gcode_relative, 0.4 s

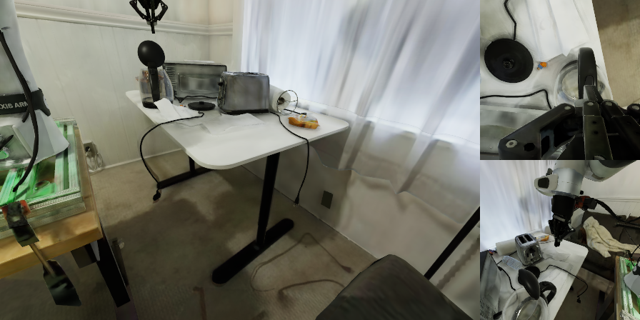R 406 256 328, 7 16 -99, -94 34 -1, 1. Camera 117 -644 273, 56 67 -49, 78 -62 5

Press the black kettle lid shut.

G91 G1 X-2.3 Y13.6 Z-0.5 A0.1 B0.1 C-0.1 S0.0
